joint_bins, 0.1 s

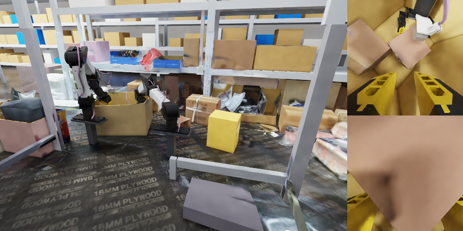R joints 43 170 141 -65 -29 -106, 320 137 61, -37 33 -87, 54 84 8, 94. L joints 22 79 34 -38 29 48, 225 274 211, 28 -41 -87, -51 -83 23, 35. Camera -907 -541 665, 89 25 -38, 28 -96 0

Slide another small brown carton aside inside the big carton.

130 129 129 125 131 121 255 127 125 132 124 128 126 97
